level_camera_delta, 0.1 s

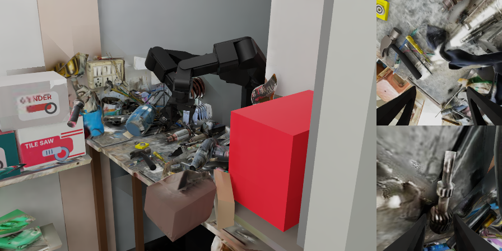R -123 717 1953, -38 88 30, -81 -47 35, 37. L -32 543 1548, -7 99 11, 99 8 -14, 71. Camera 740, 0 34 94, 100 0 0

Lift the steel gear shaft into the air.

R495499500500503500499 L500500500500500500499
